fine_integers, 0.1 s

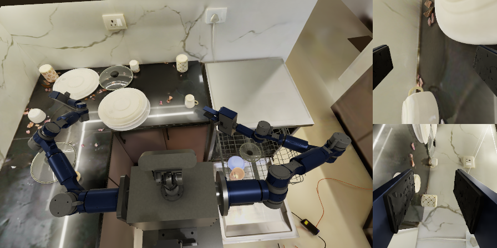R 461 -178 140, 66 74 -14, 9 10 99, 40. L 685 728 54, 51 77 -38, 4 -46 -89, 85. Camera -167 -45 1032, 53 -2 -85, -6 -100 -1
46066,-17798,13985,7369,19339,16883,3962,68464,72823,5399,-19834,2910,-5732,8523

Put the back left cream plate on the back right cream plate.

46090,-17813,13997,7361,19334,16870,4026,67518,73181,6104,-20467,-548,-8090,8594
